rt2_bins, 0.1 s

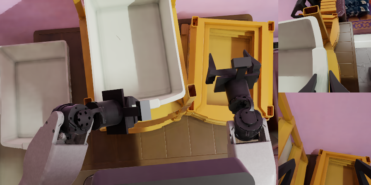R 455 -233 392, 94 2 -35, 2 -100 -2, 89. L 325 13 470, 17 -70 -70, -98 -3 -20, 17. Camera 163 32 1482, 19 -2 -98, -9 -100 0

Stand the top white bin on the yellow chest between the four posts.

0 128 128 128 128 128 128 2 128 128 126 128 127 128 255
